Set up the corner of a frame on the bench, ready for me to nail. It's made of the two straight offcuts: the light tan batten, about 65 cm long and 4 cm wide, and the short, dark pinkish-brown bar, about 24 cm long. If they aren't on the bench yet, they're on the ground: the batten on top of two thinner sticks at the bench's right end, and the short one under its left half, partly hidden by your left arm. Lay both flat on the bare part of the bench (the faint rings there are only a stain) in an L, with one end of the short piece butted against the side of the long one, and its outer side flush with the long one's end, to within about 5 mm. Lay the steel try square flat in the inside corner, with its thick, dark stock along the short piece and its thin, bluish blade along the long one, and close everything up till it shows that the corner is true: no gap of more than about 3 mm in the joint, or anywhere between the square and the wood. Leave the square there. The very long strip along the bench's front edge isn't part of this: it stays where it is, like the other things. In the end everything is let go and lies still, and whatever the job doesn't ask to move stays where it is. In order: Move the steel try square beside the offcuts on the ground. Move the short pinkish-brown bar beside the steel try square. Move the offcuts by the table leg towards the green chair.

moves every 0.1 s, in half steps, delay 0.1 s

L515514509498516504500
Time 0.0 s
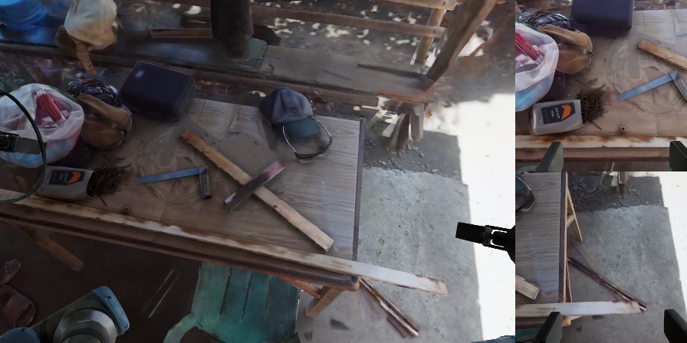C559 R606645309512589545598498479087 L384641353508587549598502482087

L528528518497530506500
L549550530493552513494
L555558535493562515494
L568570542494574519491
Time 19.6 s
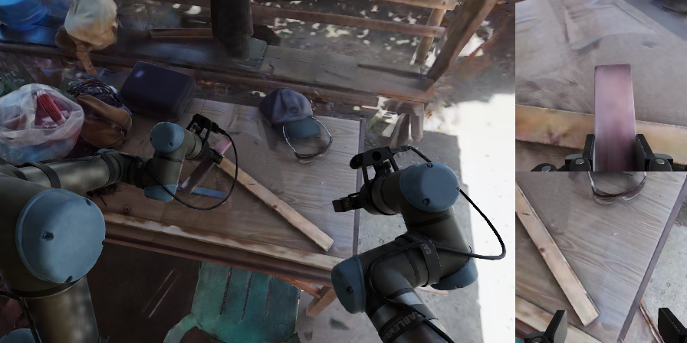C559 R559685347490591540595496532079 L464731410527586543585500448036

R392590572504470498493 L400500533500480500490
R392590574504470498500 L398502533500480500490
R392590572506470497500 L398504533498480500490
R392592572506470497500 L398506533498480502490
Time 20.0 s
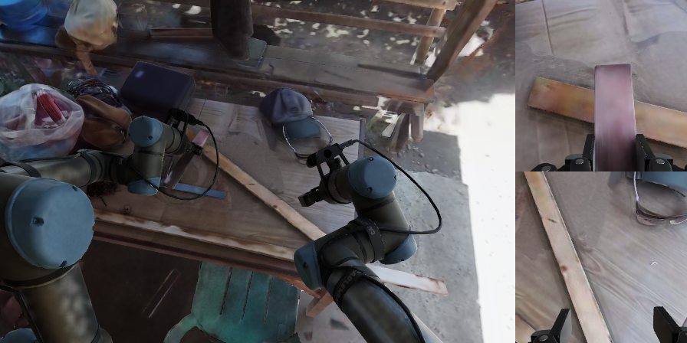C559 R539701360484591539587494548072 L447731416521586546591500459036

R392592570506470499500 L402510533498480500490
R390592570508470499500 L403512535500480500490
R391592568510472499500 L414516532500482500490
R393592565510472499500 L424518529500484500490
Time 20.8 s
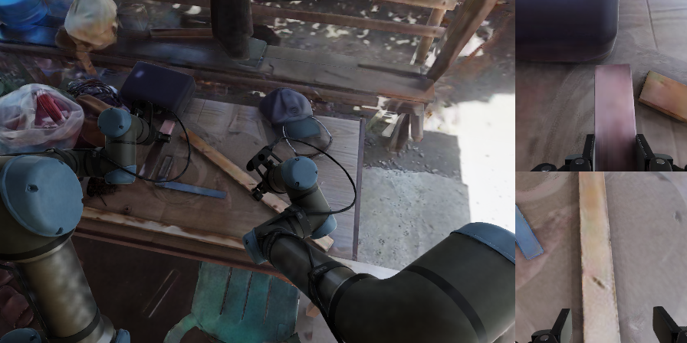C559 R504732382472587541567487573072 L418734427511586550598500478036

R471526517504494500500 L479510508
R487512509 L490510503
L500506500
L500506498
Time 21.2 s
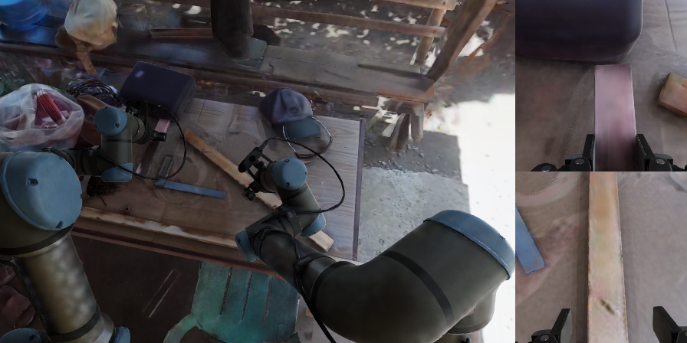C559 R499736385470586542564485576072 L414735429510586550598500481036

L500506498
L500506498
L500506498
L500506498
L500506498
L500504498
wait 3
R492512505500500500492 L504518496
R487522509500500500492 L507534493
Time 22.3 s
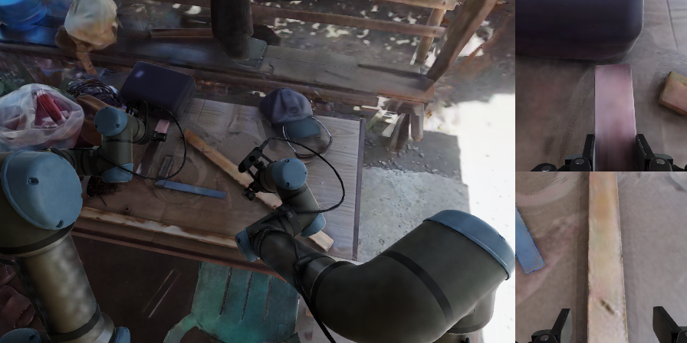C559 R499736386470586542564485576072 L414736428510586549598500481036

R483530512500500500492 L511544493
R485526511 L511540493
R487522509 L515528493
R489518507 L519520492
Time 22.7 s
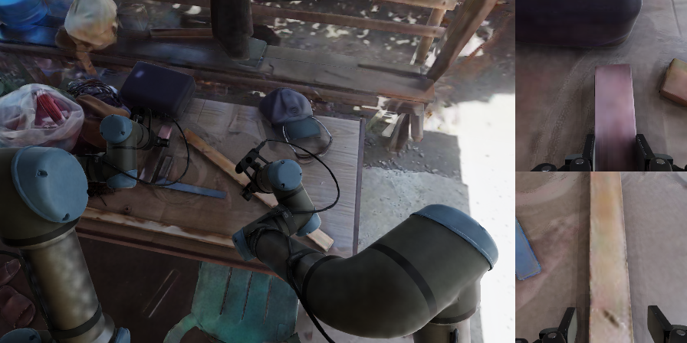C559 R496741387470586542564485576064 L416743427510587549598500481036

R490516505 L522508496
R492514505 L518504496
R494508503500502500460 L510500499500500500522
R498502500500502500460 L506498501500500500522
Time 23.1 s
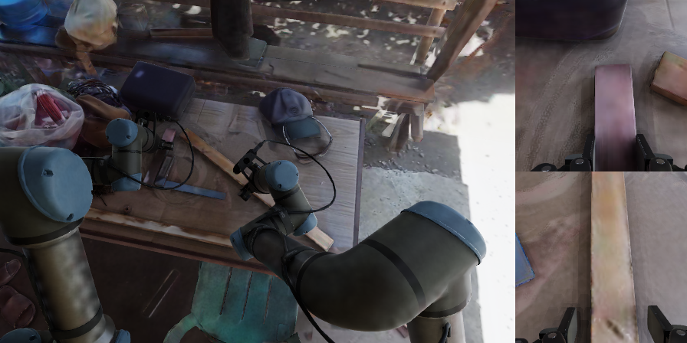C559 R495744389470586542564485576064 L419744426510587549598500481036

R500500500500502500460 L502498502500500500522
R500500500500500500460 L502498502500500500517
R500500498500500500460 L500500500500500500505
R500500498500500500460
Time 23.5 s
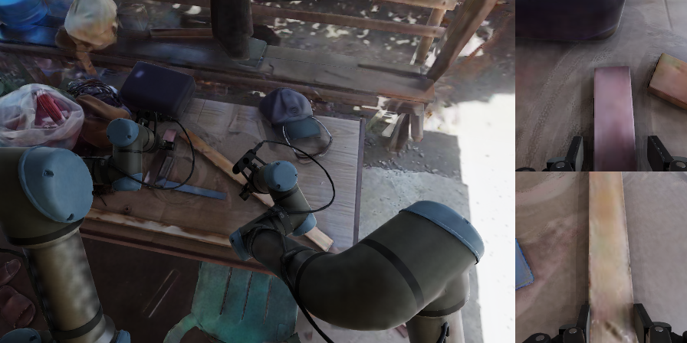C559 R494744389471586542564485575041 L419744426510587549598500482057

R500500498500500500460
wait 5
R500488500 L499480492
R500478500 L498460482
R500460502 L499434462496500502500
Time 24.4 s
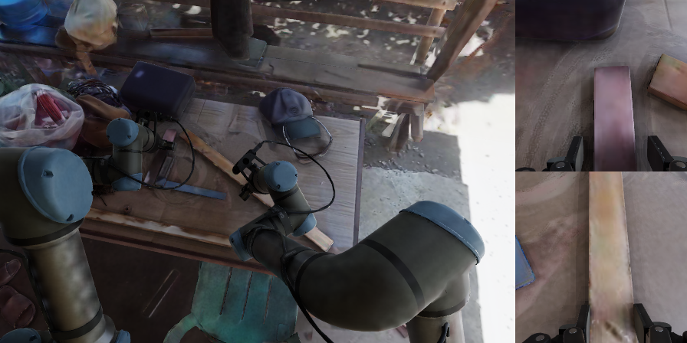C559 R494743388471586542564485575041 L419743425510587549598500481057

R500450502 L497424448492500503500
R506446497 L505422413478500504530
R513450491 L512428389466500505530
R513468493 L519434372457500508530
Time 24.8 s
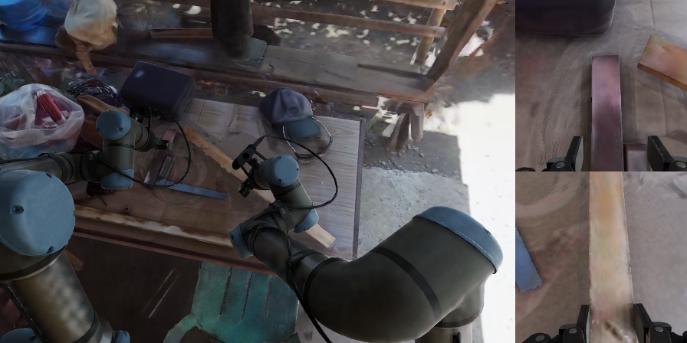C559 R495736388471586542564485575041 L419731414508591541598500481063

R508484497 L519436370455500510518
R500496504 L518440378459500510506
R500496502 L516442384460500507500
R500496504 L514452406468498507500
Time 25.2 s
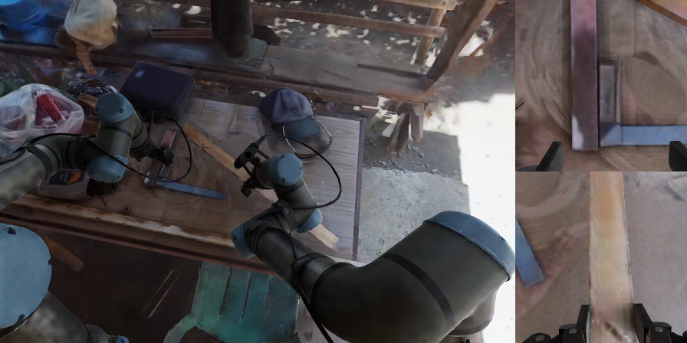C559 R496733387471586542564485575041 L422720391503599514598500481087

R500496502 L511458421472498504500
R500496502 L506476457486500503500
R500496502 L502488482
R500496504
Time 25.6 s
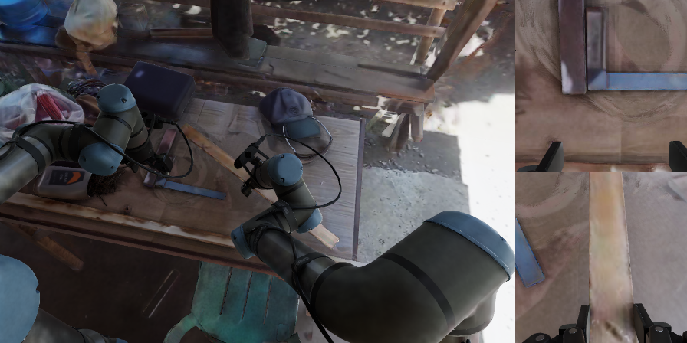C559 R496733387471586542564485575041 L424714378500600499598500482087

R500496504
R500496504
R500496502
R500496502
R498496502
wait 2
R493498489500490500490
R488498473500482500490
R480498454500472500490
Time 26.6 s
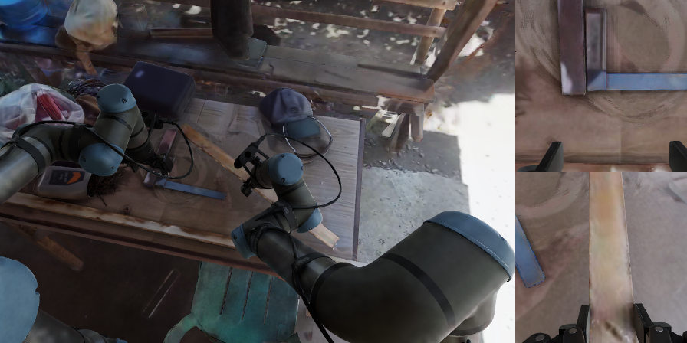C559 R496733386470586541562485577041 L424714378500600500598500482087

R477498446500468500490
R475498442500464500490
R477498442500464502490
R477500440500464502490
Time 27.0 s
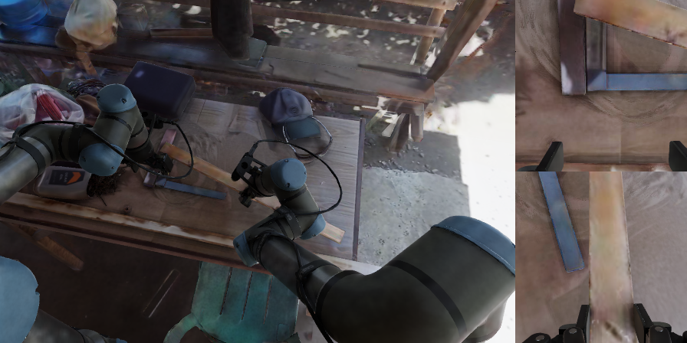C559 R492733376462586534545485588041 L424714378500600500598500482087

R475500440500464500490
R475506444500464500490
R477514448500466500490
R487530467500478500490
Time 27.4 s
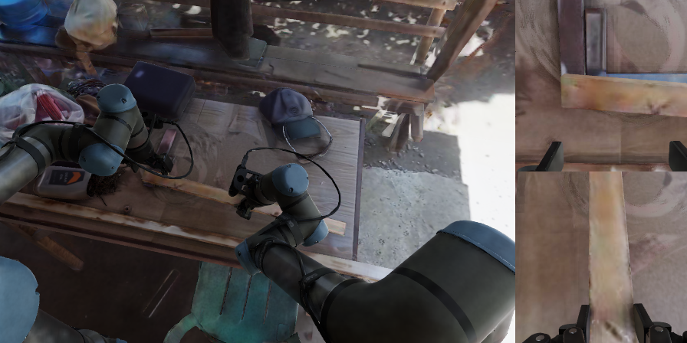C559 R487733366455586525525485596041 L424714378500600500598500482087

R493542485500490500490
R500546500
R500540502
R502530502
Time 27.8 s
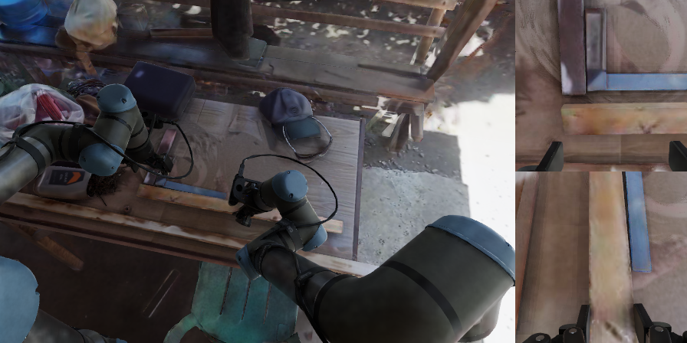C559 R486739363453586522518485597041 L424714378500600500598500482087

R502524502
R502514502
R502510500
hold
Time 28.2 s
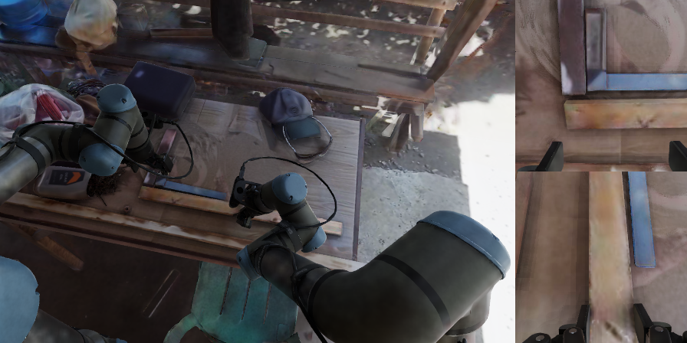C559 R486742364453586522518485597041 L424714378500600500598500482087

hold
hold
hold
hold
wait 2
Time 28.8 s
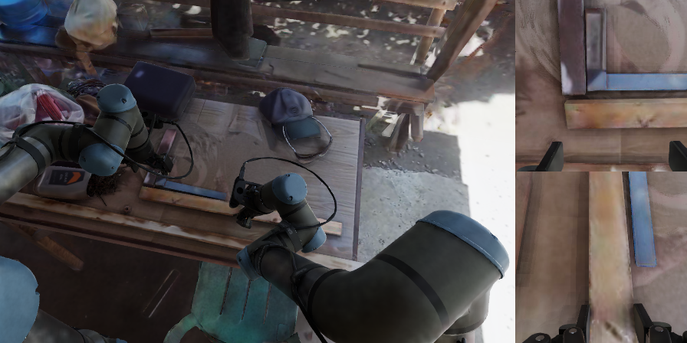C559 R486743364453586522518485597041 L424714378500600500598500482087

hold
R498500504
R497500510
R495498514500502500490
R495498512
R497498508500502500522
R498500504500502500522
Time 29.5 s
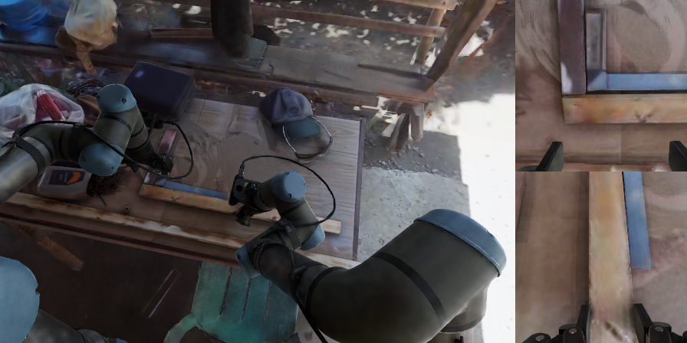C559 R486743365453586522519485597041 L424714378500600500598500482087

R500500502500502500522
R500500502500500500518
hold
hold
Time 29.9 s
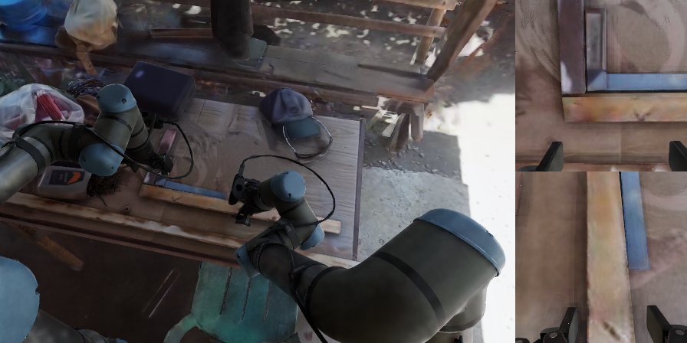C559 R486743366453586522519485597063 L424714378500600500598500482087

hold
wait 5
R472500504
R443500511
R409500516
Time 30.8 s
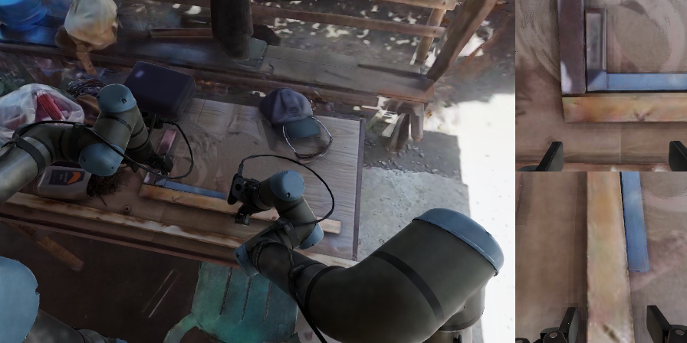C559 R483743366453586522519485597063 L424714378500600500598500482087

R399500519
R397500519
R401500519
R419500515
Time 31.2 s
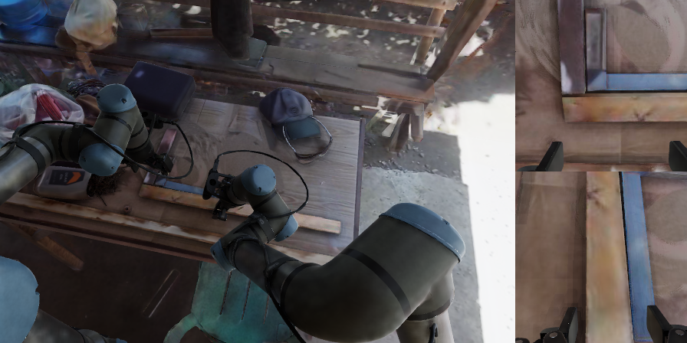C559 R466743370453586522519485597063 L424714378500600500598500482087

R431500512
R451500510
R459502514
R473502514
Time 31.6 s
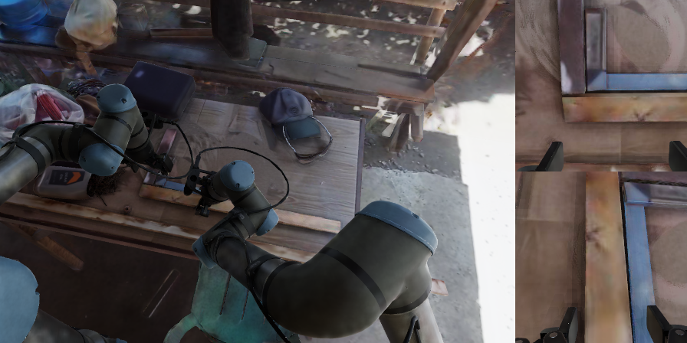C559 R454743372453586522519485597063 L424714378500600500598500482087

R477502516500502500500
R489500511
R495500508
R501500506
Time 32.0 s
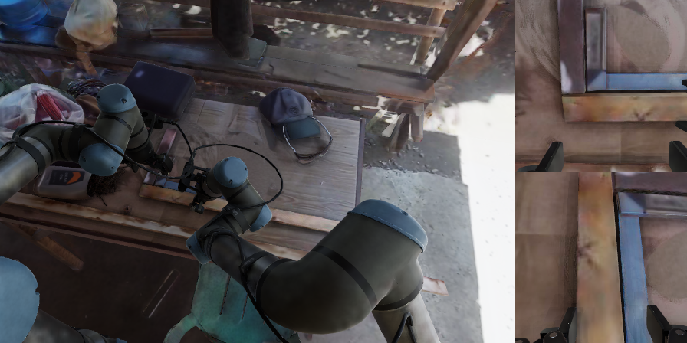C559 R451743375453586523520485597063 L424714378500600500598500482087

R501500508
R501500506
R502500504
hold
